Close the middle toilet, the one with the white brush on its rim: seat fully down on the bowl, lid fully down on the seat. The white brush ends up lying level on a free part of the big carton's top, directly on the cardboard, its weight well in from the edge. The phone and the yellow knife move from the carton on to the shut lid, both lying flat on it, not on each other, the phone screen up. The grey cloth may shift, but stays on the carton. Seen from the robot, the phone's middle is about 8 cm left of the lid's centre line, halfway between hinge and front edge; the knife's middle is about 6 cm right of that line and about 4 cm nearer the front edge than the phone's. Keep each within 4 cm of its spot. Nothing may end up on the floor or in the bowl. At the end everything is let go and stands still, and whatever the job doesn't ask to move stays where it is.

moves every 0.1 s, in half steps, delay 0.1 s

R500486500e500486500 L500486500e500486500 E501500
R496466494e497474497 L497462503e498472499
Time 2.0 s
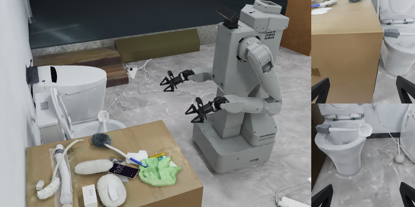C534 R516802746410534472470500595089e669795789 L555785628410532470469503595089e702796681 E500544

R496452494e495462496 L497450503e498460499
R497448497e496456499 L497448503e498454499
R497446497e496454499 L499446504e500454500
R497448497e496454499 L499446504e500452500
R496448499e497454497 L499446504e500452500
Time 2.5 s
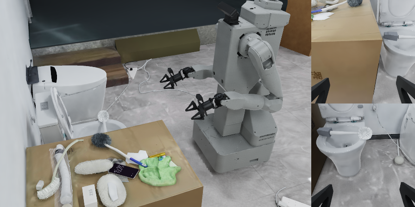C534 R516794746410534472470500595089e669788789 L555778628410532470469503595089e702789681 E500544

R496446499e497454497 L497446501e498454499
R497446497e496454499 L497446501e498454499
R497448495e496454499 L497446503e498454499
R497448497e496454499 L499446504e500452500
R497446497e496454499 L499448504e500452500
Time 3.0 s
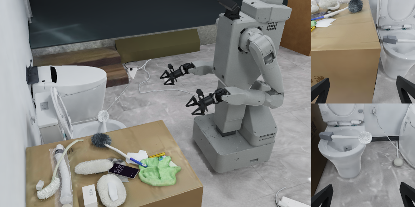C534 R516786746410534472470500595089e669780789 L555770628410532470469503595089e702781681 E500544

R497446497e496454499 L497448503e498452499
R497448497e497454497 L497446503e498454499
R497448497e499454497 L497446501e498454499
R499450497e498454499 L499446502e500454500
R498450499e498454499 L499446504e500452500
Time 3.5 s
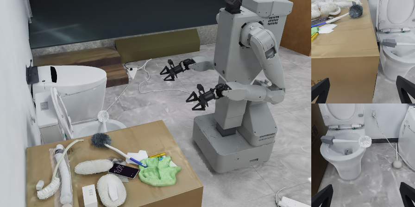C534 R516777746410534472470500595089e669771789 L555760628410532470469503595089e702771681 E500544

R498450499e498454499 L499446504e498452499
R499448497e498454499 L497446501e498454499
R499448497e498454499 L497446501e498454499
R499448497e499454497 L497448503e498452499
R496448499e499454497 L499448504e500452500
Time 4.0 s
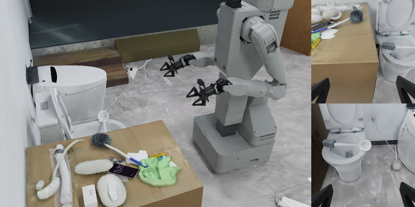C534 R516768746410534472470500595089e669762789 L555751628410532470469503595089e702763681 E500544

R497448497e498454499 L499446504e500452500
R499450497e498454499 L497446501e498454499
R498450499e498454499 L497446501e498454499
R499450497e499454497 L497446503e498452499
R499450497e498454499 L499446504e500452500
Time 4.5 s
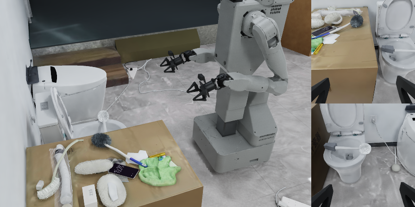C534 R516759746410534472470500595089e669753789 L555743628410532470469503595089e702754681 E500544

R499450497e498454499 L499446504e500452500
R498448499e498454499 L499448502e500452500
R498448499e499454497 L497446501e498454499
R497448497e499454497 L497446503e498454499
R497448497e498454499 L497446503e498454499
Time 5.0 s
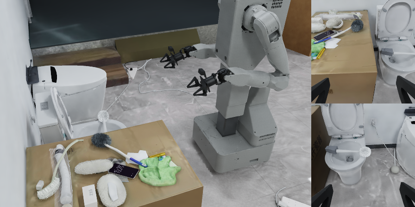C534 R516751746410534472470500595089e669745789 L555735628410532470469503595089e702746681 E500544

R499452497e498456499 L499448504e500454500
R499466497e498468499 L499464502e500468500
R499480497e498482499 L497476501e498482499
R498490499e498492499 L497486503e498492499
R498492499e499496497 L497488503e498496499
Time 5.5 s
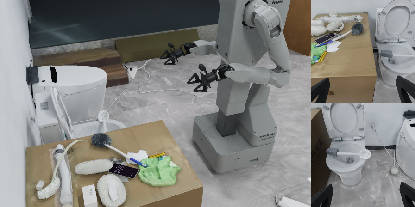C534 R516745746410534472470500595089e668739789 L555729628410532470469503595089e702740681 E500544

R499492497e499496497 L499490504e500496500
R499492497 L499488502
R498492499 L499492502
R498494499 L499492502
R500494500 L500494500
R500496500 L500494500
R500496500 L500494500
R500494500 L500494500
R500494500 L500494500
R500496500 L500496500
R500494500 L500494500
R500496500 L500496500
R500496500 L500494500
R500496500 L499496502
R500496500 L500496500 B504498501
R500496500 L500496500 B509496502
R500496500 L500496500 B513494503
R500496500 L500496500 B516492503
R500494500 L500496500 B518490504
R500494500 L500496500 B518490504
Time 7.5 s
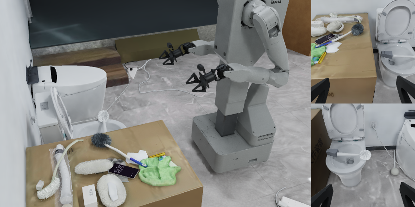C534 R513745746411534471470500595089e665739789 L552729628410532470469503595089e700740681 E500544

R500496500 L500496500 B518490503
R500496500 L500496500 B518490503
R500494500 L500496500 B518490503
R500494500 L500496500 B518490503
R500496500 L500496500 B518490504
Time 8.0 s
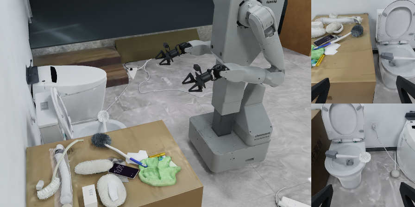C534 R505745745411534470469500595089e658739790 L546729628411532469468503595089e693740683 E500544

R500496500 L500496500 B518490504
R500496500 L500494500 B518490503
R500494500 L500494500 B518490503
R500496500 L500496500 B517490503
R500496500 L500496500 B517490503
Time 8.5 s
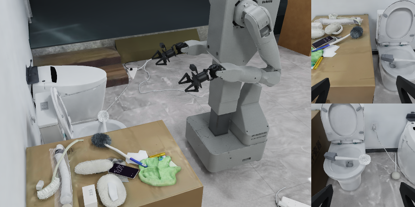C534 R500745745411534470468500595089e652739791 L542729628411532468467503594089e688740684 E500544

R500496500 L500496500 B517490503
R500494500 L500496500 B518490504
R500496500 L500494500 B518490503
R500496500 L500494500 B518490503
R500496500 L500496500 B518490503
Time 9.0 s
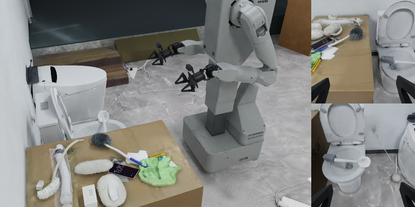C534 R493745744411534469467500594089e644739792 L536729628411532467466503594089e682740685 E500544

R500494500 L500496500 B518490504
R500496500 L500496500 B518490504
R500496500 L500496500 B518490503
R500496500 L500496500 B518490503
R500494500 L500496500 B518490503
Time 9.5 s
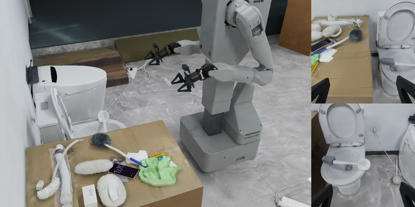C534 R486745744412534468466500594089e637739793 L530729628411532466465503594089e676740686 E500544

R500494500 L500496500 B518490503
R500496500 L500494500 B518490503
R500496500 L500494500 B518490503
R500496500 L500494500 B518490504
R500496500 L500494500 B517490504
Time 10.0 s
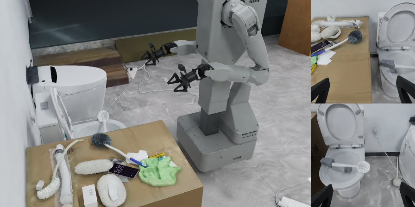C534 R480745743412534467465500594089e630739794 L525729628412532466465503594089e670740687 E500544

R500494500 L500496500 B517490503
R500496500 L500496500 B517490503
R500496500 L500496500 B518490503
R500494500 L500496500 B518490504
R500496500 L500496500 B518490504
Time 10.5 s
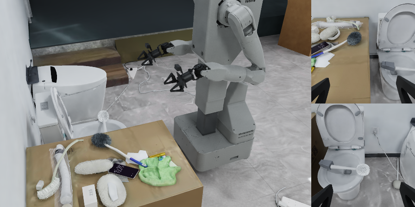C534 R474745743412534467465500594089e624739794 L520729628412532465464503593089e664740688 E500544

R500496500 L500496500 B518490503
R500496500 L500496500 B518490503
R500494500 L500494500 B518490503
R500496500 L500496500 B518490503
R500496500 L500496500 B518490503
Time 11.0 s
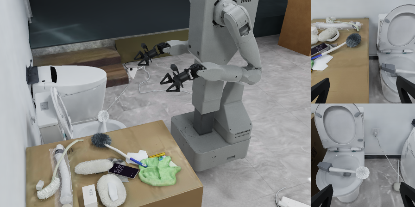C534 R467745742412534466464500593089e617739795 L514729627412532464463503593089e658740689 E500544

R500496500 L500494500 B518490504
R500494500 L500496500 B518490504
R500494500 L500496500 B517490503
R500496500 L500496500 B517490503
R500496500 L500496500 B517491503
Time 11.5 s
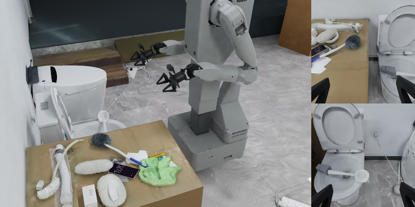C534 R461745741413534465463500593089e610739796 L509729627413532463462503593089e652740690 E500544

R500496500 L500494500 B518491503
R500494500 L500494500 B518490504
R500496500 L500496500 B518490503
R500496500 L500496500 B518490503
R500496500 L500496500 B518490504
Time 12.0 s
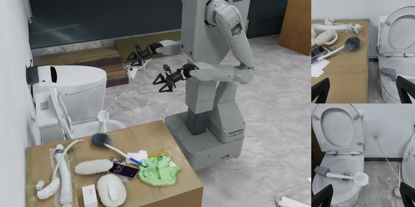C534 R454745740413534464462500593089e603739796 L503729626413532463461503592089e646740691 E500544

R500496500 L500496500 B518490504
R500496500 L500494500 B518490503
R500496500 L500496500 B518490503
R500494500 L500494500 B517490503
R500496500 L500496500 B517490503
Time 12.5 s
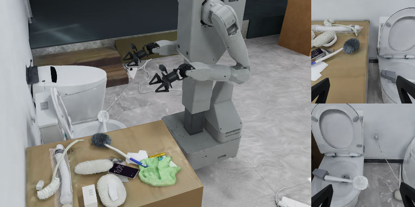C534 R448745739413534464461500592089e597739796 L498729626413532462461503592089e640740692 E500544

R500496500 L500496500 B517490503
R500496500 L500496500 B518490504
R500494500 L500496500 B518490504
R500494500 L500494500 B518490503
R500496500 L500496500 B518490503
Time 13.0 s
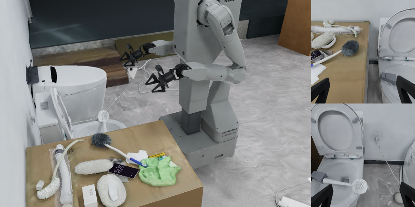C534 R441745738414534463460500592089e589739797 L493729625414532461460503591089e634740693 E500544

R500496500 L500496500 B518490503
R500496500 L500496500 B518490503
R500494500 L500494500 B518490504
R500494500 L500496500 B517490504
R500496500 L500496500 B517490503
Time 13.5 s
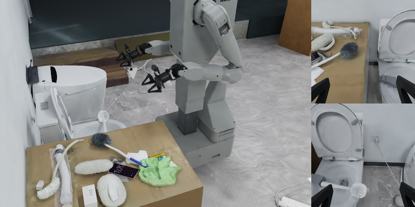C534 R436745737414534462460500591089e583739797 L488729625414532460459503591089e628740693 E500544

R500496500 L500496500 B517490503
R500496500 L500494500 B518490503
R500494500 L500494500 B518490503
R500496500 L500496500 B518490503
R500496500 L500496500 B518490503
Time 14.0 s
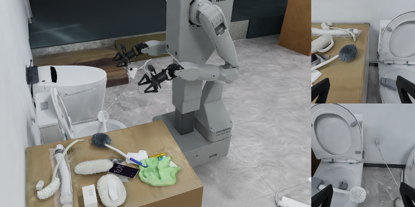C534 R429745737414534461459500591089e576739797 L482729624414532460458503591089e623740694 E500544

R500496500 L500496500 B518490504
R500494500 L500496500 B518490504
R500496500 L500496500 B517490504
R500496500 L500496500 B517490503
R500496500 L500494500 B517490503
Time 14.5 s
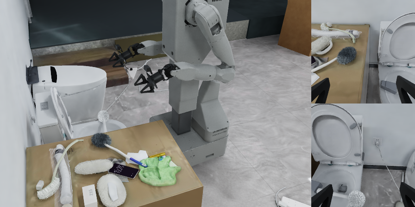C534 R422745735415534460458500591089e568739798 L476729624415532459457503590089e616740695 E500544

R500494500 L500494500 B517490503
R500496500 L500496500 B518490503
R500496500 L500496500 B518490503
R500496500 L500496500 B518490503
R500494500 L500494500 B518490503
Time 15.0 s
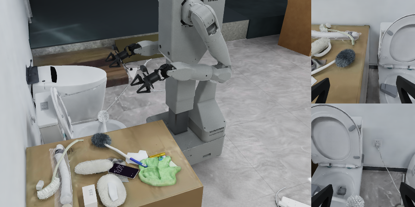C534 R417745734415534460457500590089e562739798 L472729623415532458457503590089e611740695 E500544

R500496500 L500496500 B518490503
R500496500 L500494500 B518490504
R500496500 L500496500 B517490504
R500494500 L500496500 B517490504
R500494500 L500496500 B517490503
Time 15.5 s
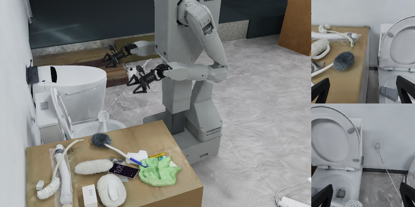C534 R410745733415534459456500590089e555739798 L466729622415532457456503590089e605740695 E500544

R500496500 L500496500 B517490503
R500496500 L500494500 B518490503
R500496500 L500494500 B518490503
R500496500 L500496500 B518490503
R500496500 L500496500 B518490504
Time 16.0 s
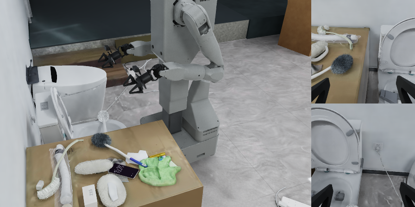C534 R403745732416534458456500590089e548739798 L460729621416532457455503589089e598740696 E500544

R500496500 L500496500 B518490503
R500496500 L500496500 B518490503
R500494500 L500496500 B517490503
R500494500 L500494500 B517490504
R500496500 L500494500 B513492503
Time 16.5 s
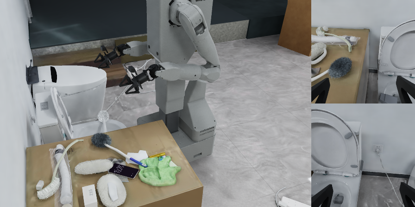C534 R397745730416534457455500589089e542739798 L455729621416532456454503589089e592740696 E500544

R500496500 L500494500 B509494501
R500496500 L500496500 B505496500
R500494500 L500496500
R500496500 L500496500
R500496500 L500496500
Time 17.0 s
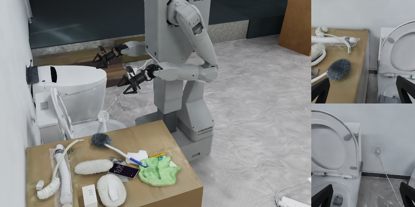C534 R395745730416534457455500589089e538739798 L453729620416532456454503589089e590740696 E501546

R500496500 L500496500 E543565
R500494500 L500496500 E543565
R500494500 L500496500 E522525
R500496500 L500496500
R500496500 L500494500
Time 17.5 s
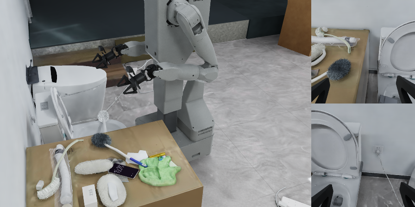C534 R395745730416534457455500589089e538739798 L453729620416532456454503589089e591740695 E509558

R500496500 L490516517492512491500
R500496500 L481536536482524481500
R500494500 L475546546475532474500
R500496500 L476556542474532471500
R500496500 L475556544474532471500
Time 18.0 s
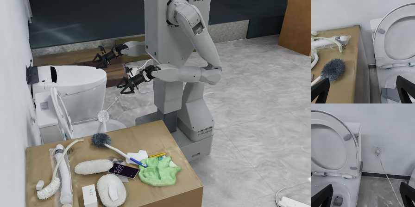C534 R395745730416534457455500589089e538739798 L449737630414539467474521594089e595739682 E509558

R500496500 L473550542473532472500
R500494500 L475550541472532474500
R500494500 L474550538472532474500
R500496500 L472552537473532472500
R500496500 L471548536473532472500
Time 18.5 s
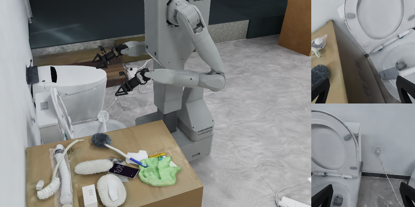C534 R395745730416534457455500589089e538739798 L442753644418554482509544590089e594737658 E509558

R500496500 L470546533472532474500
R500496500 L470544530471532476500e443490420
R500494500 L470544530471532476500e434492431
R500496500 L468546533472530474500
R500496500 L464548535473532472500
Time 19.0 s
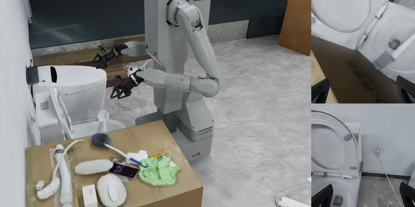C534 R395745730416534457455500589089e538739798 L437767656429570491545555570089e582735638 E509558

R500496500 L462552534472532471500
R500494500 L458566533470536470500e397498461
R500496500 L455580537468538466500e386502475
R500496500 L450594537472538464500e377506491
R500496500 L445598544476536462500e370508508
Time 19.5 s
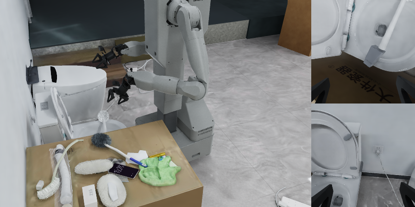C534 R395745730416534457455500589089e538739798 L432785665446584493574551543089e562735631 E509558

R500496500 L440608533480532463500e372510524
R500494500 L439614525486526465500e377510538
R500496500 L446600512493514472500
R500496500 L458584506498508479500
R500496500 L470566503502504484500
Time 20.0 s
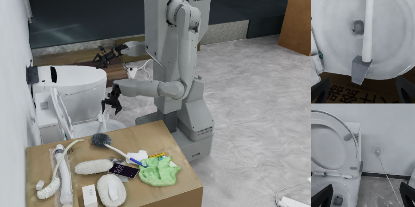C534 R395745730416534457455500589089e538739798 L421813672470595493592531523089e538738637 E509558

R500494500 L478554499502502487500
R500496500 L490528497500500493500
R500496500 L493504500
R500494500 L498494503
R500494500 L498492503
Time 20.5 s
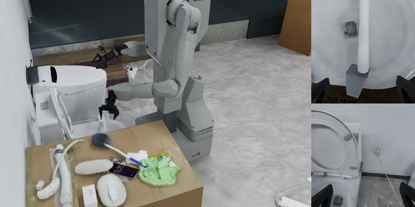C534 R395745730416534457455500589089e538739798 L419821671477597494594524523089e531739642 E509558

R500496500 L499492502
R500496500 L497492500
R500496500 L497494500
R500496500 L498494499
R500496500 L500496500
R500496500
R500494500 L500496500
R500496500
R500496500 L501496498
R500496500 L500496500
R500494500 L500496500
R500496500 L500496500
R500496500 L490520503
R500496500 L481546506
R500496500 L474578505
R500494500 L468590516501502498500
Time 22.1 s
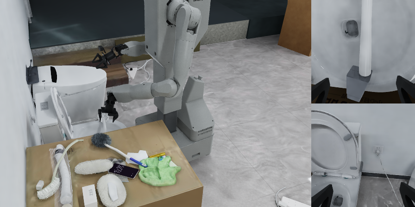C534 R395745730416534457455500589089e538739798 L417830669476597493594525523089e527740646 E509558

R500494500 L471582516
R500496500 L476566509
R500496500 L484548505
R500496500 L485536504
R500496500 L492518501
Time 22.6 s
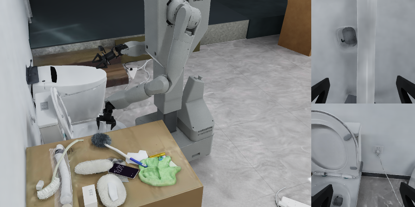C534 R395745730416534457455500589089e538739798 L412846672476597493595524521089e518740657 E509558

R500496500 L496502502
R500496500 L499496502
R500494500 L497494500
R500496500 L497494500
R500496500 L498494499
R500494500 L500496500
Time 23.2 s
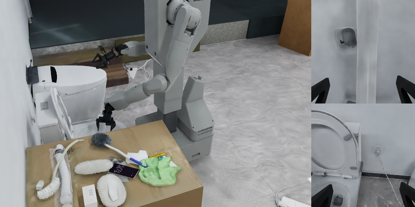C534 R395745730416534457455500589089e538739798 L411849672477597493595524522089e516740659 E509558

R500494500
R500496500 L500496500
R500496500 L501496498
R500496500 L500496500
R500496500 L500496500
R500496500 L500496500
R500496500 L500496500
R500496500 L500496500500500500460
R500496500 L500494500500502500460
R500494500 L500494500500502500460
R500496500 L500496500500500500460
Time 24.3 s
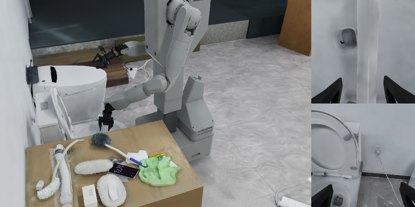C534 R395745730416534457455500589089e538739798 L411849672477597494595524521039e516740659 E509558

R500496500 L500496500500500500460
R500494500 L500496500500500500475
R500494500 L500496500500500500476
R500496500 L500496500500500500476
R500496500 L500494500
R500496500 L500496500
R500496500 L502466497500496503490
R500496500 L505434494498492506490
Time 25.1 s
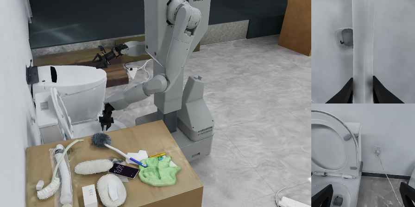C534 R395745730416534457455500589089e538739798 L411847673477597494595524522025e518740657 E509558

R500496500 L508398486496488509490
R500496500 L516384482496486509490
R500496500 L514372481496484509490
R500494500e493494512 L516372482494484511490
R500494500e492496514 L513370482496486512490
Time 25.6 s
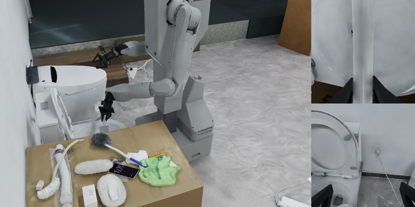C534 R395745730416534457455501589089e538739798 L413822670472595488590530532025e528740647 E509558

R500496500 L512368484496486512490
R500496500 L514368481494484511490e539496484
R500494500 L516370479494484511490e539500494
R498494499 L529378472496478512490
R500496500 L549390481502480507490
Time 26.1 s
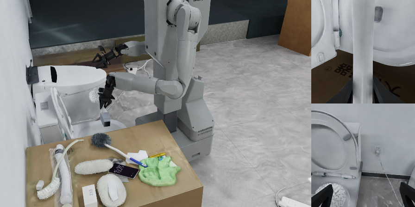C534 R394745730416534457455500589089e538739799 L417787663466591478580541545025e539740640 E509558

R500496500 L553396452498476509490e568520543
R500496500 L563412432497470508490e578528566
R483486480515490506500 L589438437502468501490e585524566
R467476461533480512500 L601452435506468499490e589518561
R450462453542474517500 L603468425506468499490e591510552
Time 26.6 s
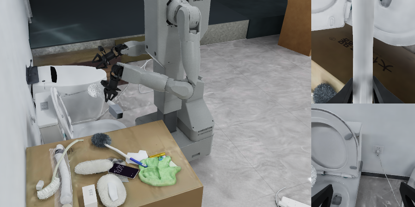C534 R393744726418536456449490586089e530740803 L432768647469590470566544562025e553742646 E509558

R445458454543472519500 L603486412504466501490
R446462452544472518500e346494563 L602502419504470498490
R447466448547470517500e335484557 L600508420505472496490e572496541
R441466446548466516500e319474552 L595508419505472496490e561498553
R430462443550464517500e302460545 L594508420505472496490
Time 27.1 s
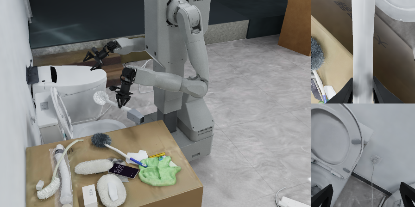C534 R384739715424542450436461566089e503741814 L453766624478591465547542578025e569743653 E509558

R420464440552462514500e288444534 L591508431507474498490
R415466434553458512500e274428522 L593506422505472496490e532498551
R403470426555452506500e259412505 L594502410501470496490e518502563
R391472419559446501500e246394486 L593504415505468496490e507504560
R375480410560440493500e237380461 L587518433510472497490
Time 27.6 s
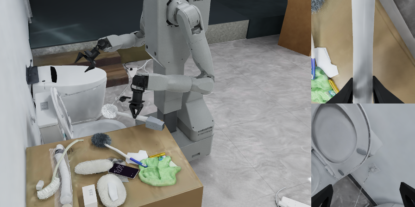C534 R374736701436552444425444535089e470734817 L478767599490592463523539589025e578744663 E509558

R358484402564434485500e229366433 L584524430508474496490
R344494394562428474500e227356401 L566540442510480493490e479506539
R328498387560422463500e224346365 L548554456512486491490e455512551
R322504390557422453500e237344341 L517560490514492495490e444514555
R329500405553428455500e260350344 L494538515512498501490
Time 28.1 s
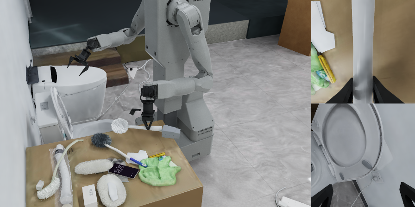C534 R367738690450562440417446512089e450728812 L494776586500595468512532594025e576745670 E509558

R327504408551428448500e270346321 L496526509507500500490
R337496421545434449500e292350325 L499506494e455504537
R339498422543436442500e303348303 L504508488500498497490e443506543
R343498420538436436500e316344278 L494516501504498498490e445504541
R363490433533444442500e342358300 L484514518507502500490
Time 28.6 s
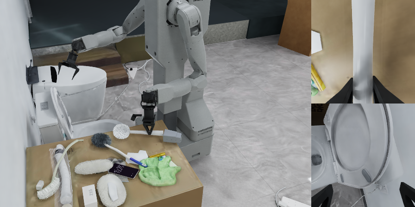C534 R354744681471575440410457490089e433720800 L495782586502596472511527596025e568747678 E509558

R383480445529454452500e368372326 L494500505
R403470460523462460500e390386356 L501492496
R420464470518470469500e413404383 L502492494
R440462477514478478500e434422411 L500492497
R459464482508486486500e457444438 L500492497
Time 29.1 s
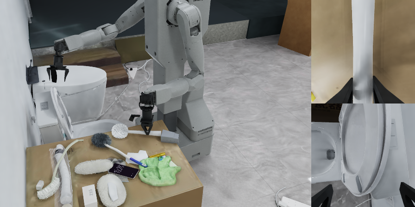C534 R342746676497584446407477470089e419710784 L493785589501597476512523597025e564748681 E509558

R476470485502494494500e478466466 L500494500
R493482490 L500494500
R506498495 L500494500
R510506497 L500494500
R507502498 L500494500
